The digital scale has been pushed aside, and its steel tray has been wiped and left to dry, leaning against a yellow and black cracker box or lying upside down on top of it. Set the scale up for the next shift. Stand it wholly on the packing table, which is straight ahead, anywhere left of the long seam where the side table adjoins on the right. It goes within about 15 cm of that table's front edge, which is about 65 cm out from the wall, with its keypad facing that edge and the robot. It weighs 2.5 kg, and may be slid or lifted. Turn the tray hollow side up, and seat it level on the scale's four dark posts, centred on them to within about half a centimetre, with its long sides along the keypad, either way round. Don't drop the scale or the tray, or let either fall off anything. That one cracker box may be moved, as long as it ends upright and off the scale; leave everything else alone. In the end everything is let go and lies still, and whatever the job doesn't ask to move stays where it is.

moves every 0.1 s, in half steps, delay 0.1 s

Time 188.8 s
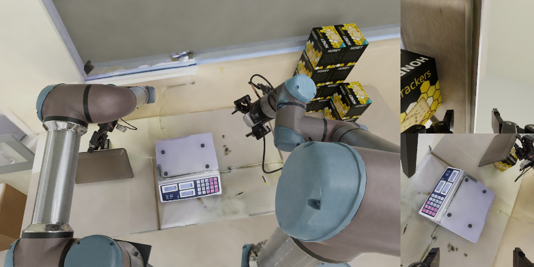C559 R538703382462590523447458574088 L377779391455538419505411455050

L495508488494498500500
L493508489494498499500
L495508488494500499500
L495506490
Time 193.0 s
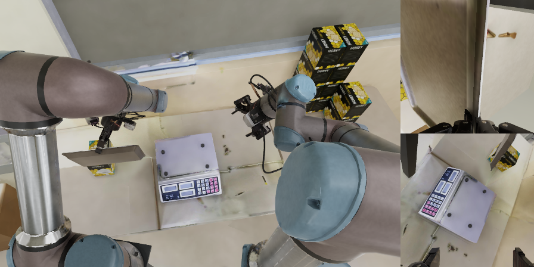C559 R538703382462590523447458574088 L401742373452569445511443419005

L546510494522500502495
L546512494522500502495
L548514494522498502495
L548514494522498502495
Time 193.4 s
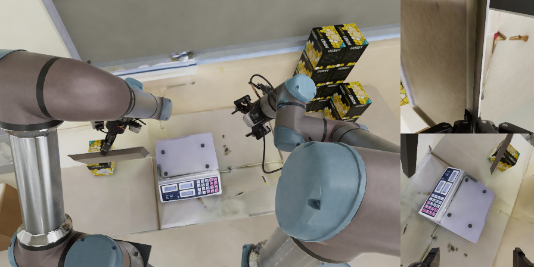C559 R538703382462590523447458574088 L406743372452573452512451414005

L548514494522498502495
L546514494522500504495
L546516494522500504495
L546516494522500504495
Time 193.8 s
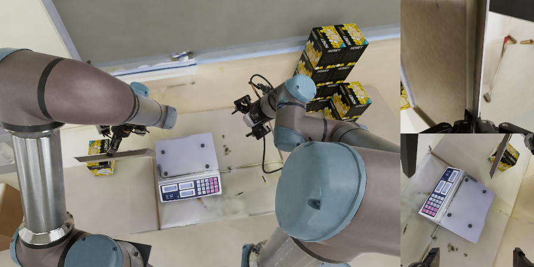C559 R538703382462590523447458574088 L411745371451576458513459410005

L546518494522500502495
L546518496522500502495
L548518496522500502495
L538514497518500502495
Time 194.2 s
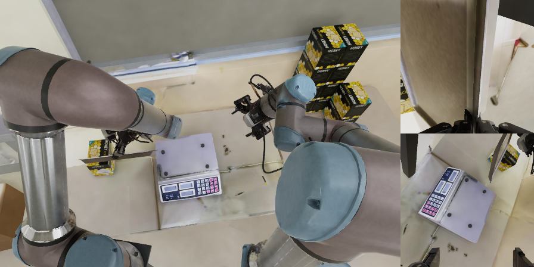C559 R538703382462590523447458574088 L416748370450579465514467407005

L538514497518500502495
L538516497518500502495
L540518499518500502495
L542520499520500502495
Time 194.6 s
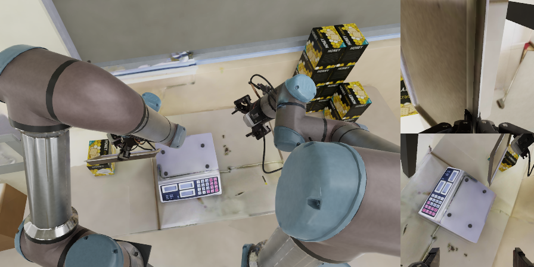C559 R538703382462590523447458574088 L421750369449581471514474404005

L544522498520500502495
L544522496522500502495
L538520497518498502495
L538520497518498502495
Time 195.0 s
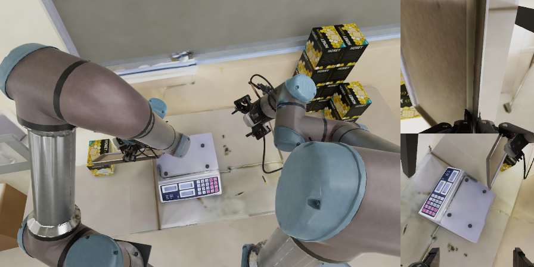C559 R538703382462590523447458574088 L426752369448583478514483403005

L538522497518498502495
L540522499518500502495
L542524499518500502495
L544526498520500504495
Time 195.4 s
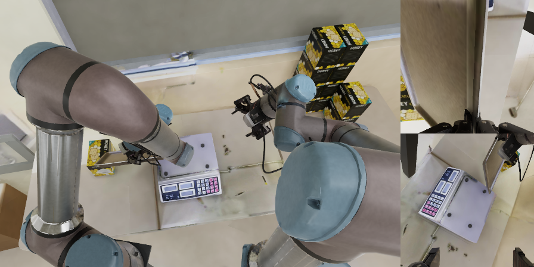C559 R538703382462590523447458574088 L430755369447583483515490402005

L544526498520500504495
L540524499518500502495
L540524499518500502495
L540524499518500502495
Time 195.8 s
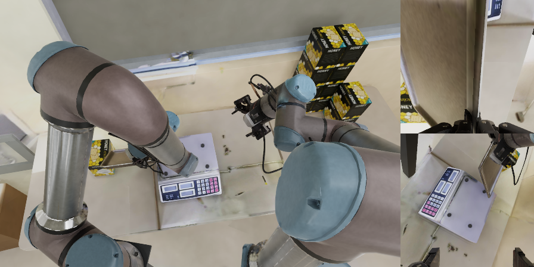C559 R538703382462590523447458574088 L435758368446584490515498401005

L542526499518500502495
L542526499520500502495
L542528499520500502495
L542528499520500502495
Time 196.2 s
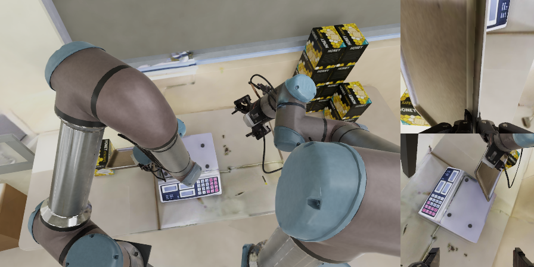C559 R538703382462590523447458574088 L440761368445584496516506401005

L542526499518500502495
L542526501518500502495
L542528501518500502495
L542528502518500504495
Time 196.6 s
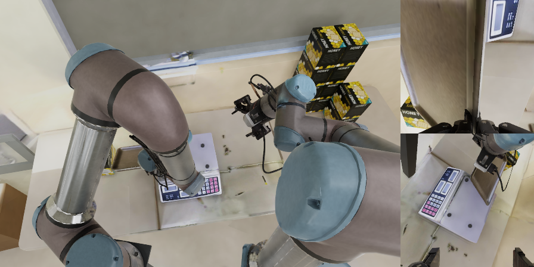C559 R538703382462590523447458574088 L445764368444583503516514402005

L542528502518498504495
L542528502520498504495
L542528502520498502495
L542528502520500502495
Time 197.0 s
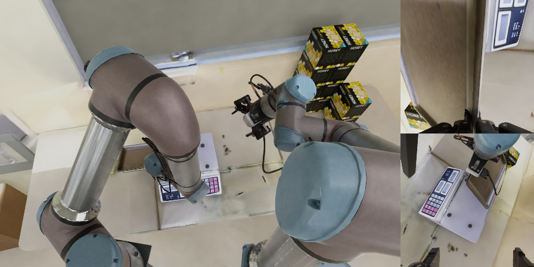C559 R538703382462590523447458574088 L449767368443582509516521404005

L534524501516500501495
L534524501514500503495
L534524501514500503495
L536526503516500503495
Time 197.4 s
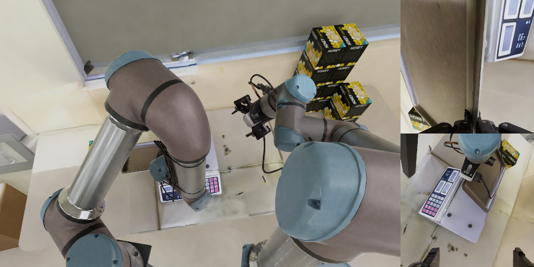C559 R538703382462590523447458574088 L454770368442580514516528405005

L541526505518500502495
L543528504518500502495
L543528504518500502495
L545528504518500502495
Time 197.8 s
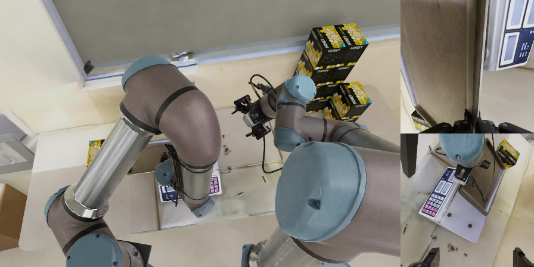C559 R538703382462590523447458574088 L458774368441578519515535407005

L537524505516500501495
L537524505516500503495
L537524505516500503495
L541526505516500503495
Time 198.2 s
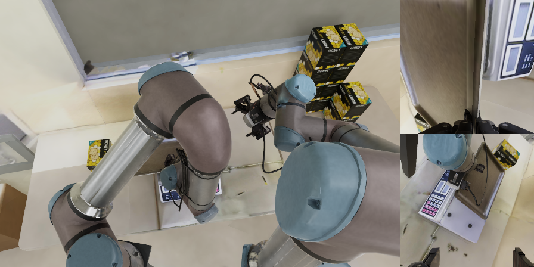C559 R538703382462590523447458574088 L462777368440576525515541410005

L543526506518500502495
L545528506518500502495
L545528506518500502495
L545528506518500502495
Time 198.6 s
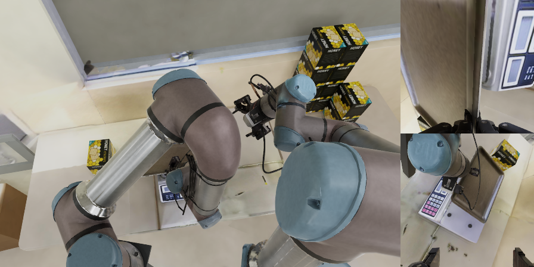C559 R538703382462590523447458574088 L467780369439574530515547413005

L537524505516500503495
L537522505516500503495
L537522507516500503495
L539524507516500503495
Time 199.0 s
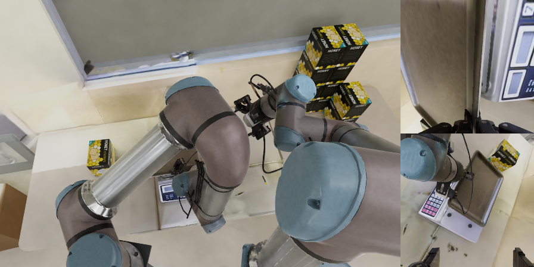C559 R538703382462590523447458574088 L471783369438571535514553417005

L541526509516500503495
L543526508516500503495
L543526508516500503495
L543526506516500503495
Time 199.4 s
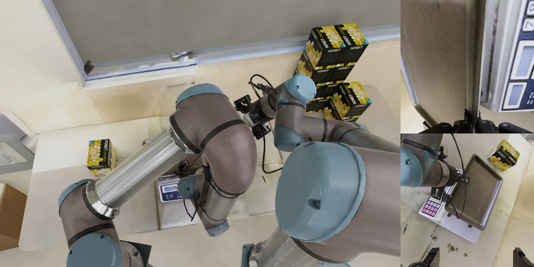C559 R538703382462590523447458574088 L476786370437567539514559420005

L541524507516500503495
L531518505512500501495
L526516504508500501495
L524516504
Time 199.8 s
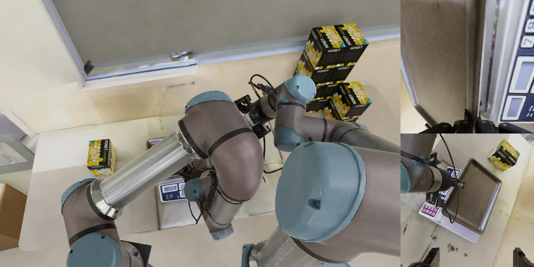C559 R538703382462590523447458574088 L480789371437564543513564424005

L524516504
L525516506
L525516506502500500495
L522514504
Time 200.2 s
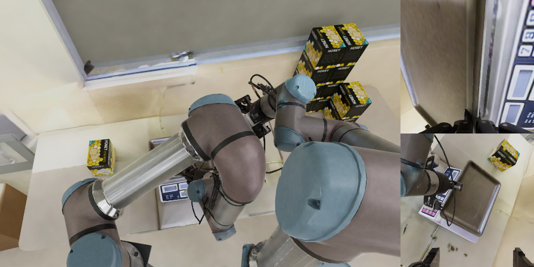C559 R538703382462590523447458574088 L483790371436563544513565425005

L520514504
L518512504
L516512503
L516510503
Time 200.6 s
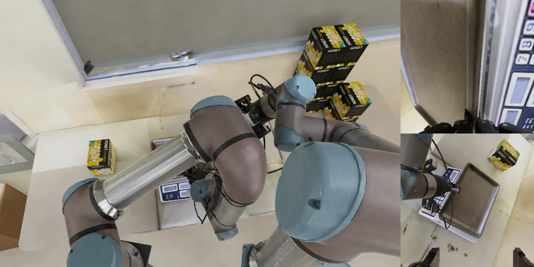C559 R538703382462590523447458574088 L485792372436563544513565425005

L514510503
L514508503
L512508503502500500495
L512506501
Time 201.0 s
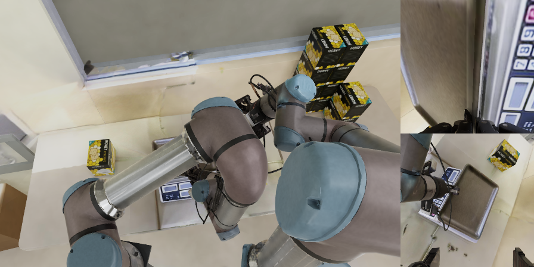C559 R538703382462590523447458574088 L486793372436563544513565425005

L510506501
L510506501
L510506501
L510506501
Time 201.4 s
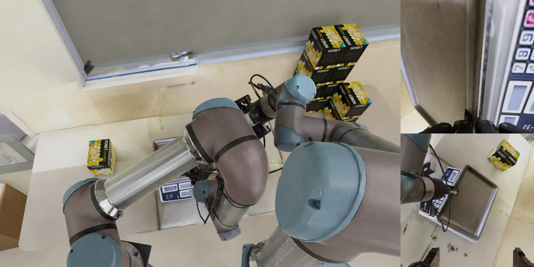C559 R538703382462590523447458574088 L487794372436563544513566426005

L510504503
L510504503
L510504503
L508506501
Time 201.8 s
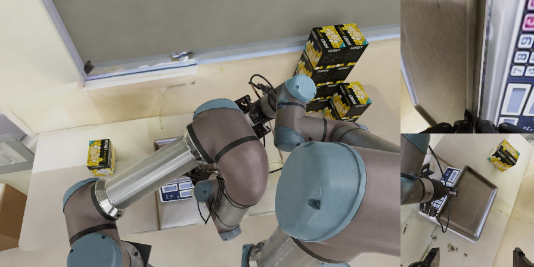C559 R538703382462590523447458574088 L488795372436563544513566426005

L508506501
L508504501
L506504501
L506502501
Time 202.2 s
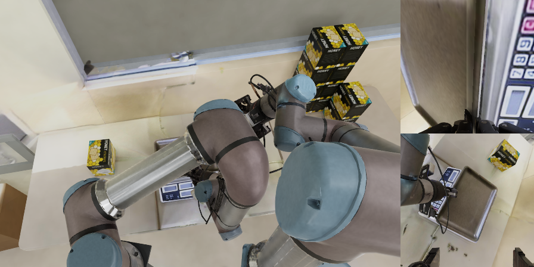C559 R538703382462590523447458574088 L488795373436563545513566426005

L504502500
L504500500
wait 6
L498500500
L496502500
L496504500502500500495
L494504500
L492506501
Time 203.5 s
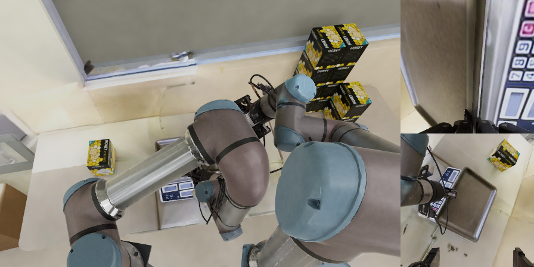C559 R538703382462590523447458574088 L489795373437563545513566426005

L492506501
L492506501
L490506501502498500495
L490506501
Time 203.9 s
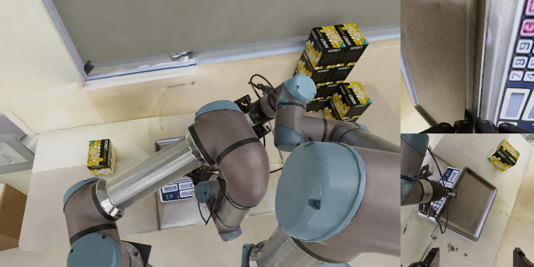C559 R538703382462590523447458574088 L489796373437563545513567427005

L490506501
L490506499
L490504499
L490504499
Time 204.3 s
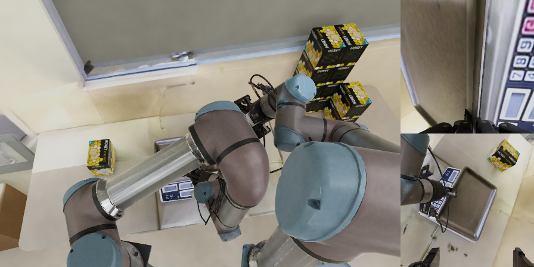C559 R538703382462590523447458574088 L488797373436562545514567427005

L490504501
L490506501
L490506501502498502495
L490506501
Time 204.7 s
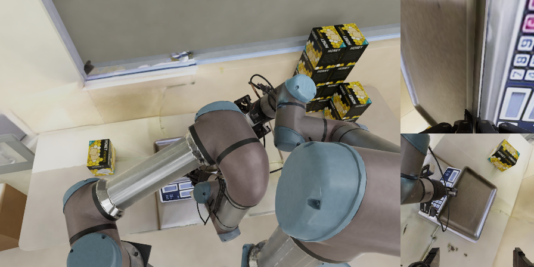C559 R538703382462590523447458574088 L487797373436562545514567427005

L490506501
L494506500
L494508500
L496508500
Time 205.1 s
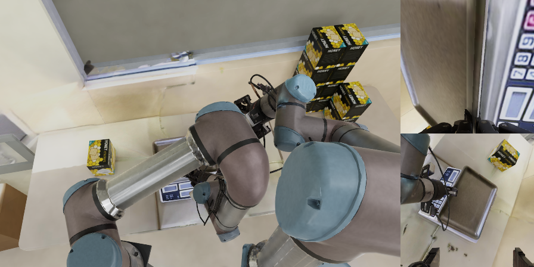C559 R538703382462590523447458574088 L486798373436562545514568428005

L496508500
L498508500
L498508500
L498508500
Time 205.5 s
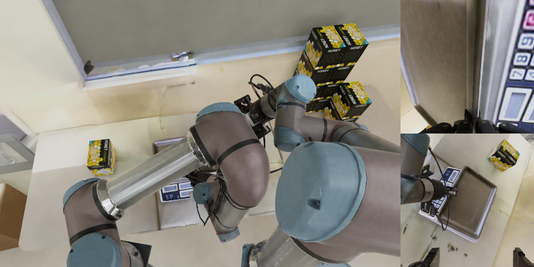C559 R538703382462590523447458574088 L486798373436562545514568428005

L498508500
L498508500
L498508500
L498508500
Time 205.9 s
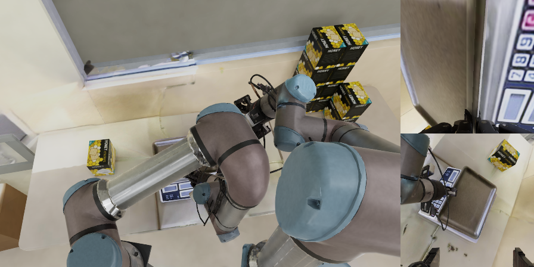C559 R538703382462590523447458574088 L486799373436562545514568428005

L498508500
L500510500
L500500500
hold
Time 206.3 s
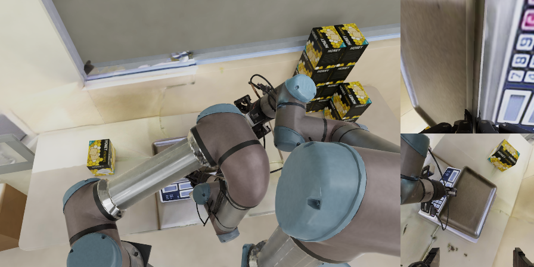C559 R538703382462590523447458574088 L486800373435561546514568428005

L498498500
hold
L498498500500500500515
L498498500500500500515
L498498500500500500515
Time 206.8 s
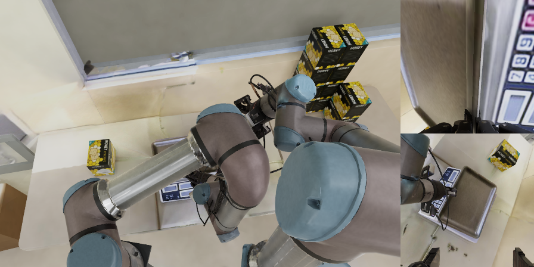C559 R538703382462590523447458574088 L486800373436561546514568428005

L498498500500500500515
L500500500500500500508
hold
hold
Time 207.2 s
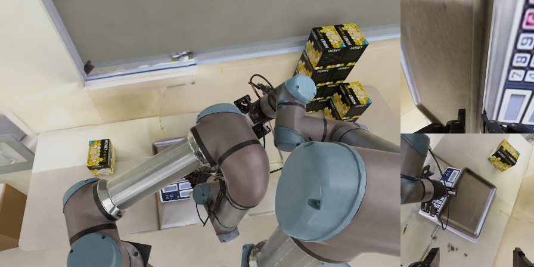C559 R538703382462590523447458574088 L486800373436561546514568428020

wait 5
L504496498
L506492496
L527468482
L546444468
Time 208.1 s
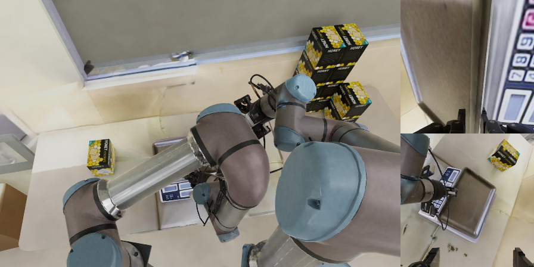C559 R538703382462590523447458574088 L486799373435561546514568428020

L539446481501504494500
L526458500501510490500
L510472519503514486500
L499484534502518482500
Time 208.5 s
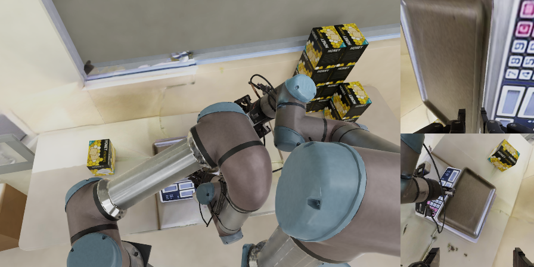C559 R538703382462590523447458574088 L490794371437562547514568428020

L493490535505516484500
L489492539504516482500
L487494539504518482500
L486494543504518482500
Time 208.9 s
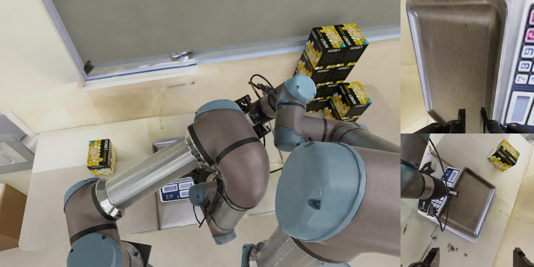C559 R538703382462590523447458574088 L490792375446566552514568428020

L484494546504520480500
L485496539503518484500
L485496539503518484500
L483496542504518482500
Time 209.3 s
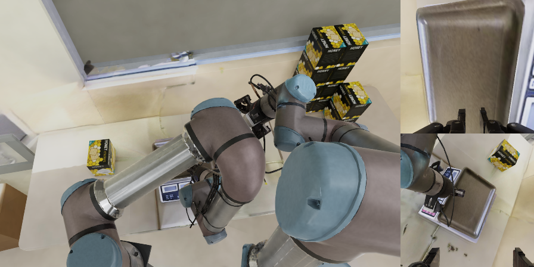C559 R538703382462590523447458574088 L489792380455569557514568428020

L484496544504518482500
L484496546504518480500
L485496539502516482500
L485502537503516484500
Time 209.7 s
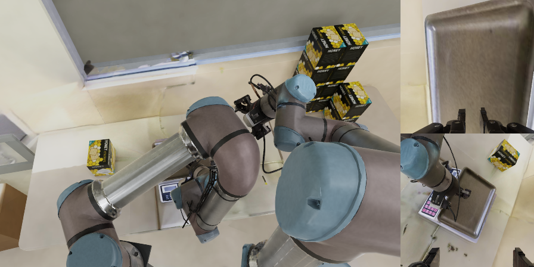C559 R538703382462590523447458574088 L487792385465571561514568428020

L487508535503514486500
L487512533503512488500
L489516531503512488500
L490516529503510490500
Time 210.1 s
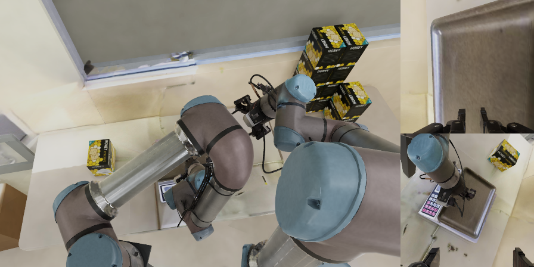C559 R538703382462590523447458574088 L486792389473573563514568428020

L490516527501510490500
L492514525501510490500
L492512521501508492500
L493510517501506494500
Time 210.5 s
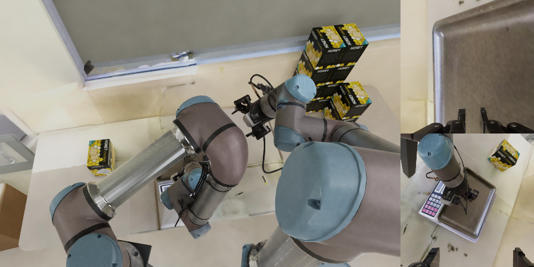C559 R538703382462590523447458574088 L485794393479573565514568428020

L495510514501504494500
L495510512502504496500
L495512510
L495512510500504496500
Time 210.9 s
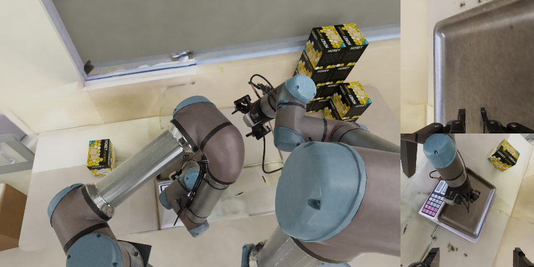C559 R538703382462590523447458574088 L484795395483573566514568428020

L497510508
L497510508
L497508506500502498500
L497508506502502498500
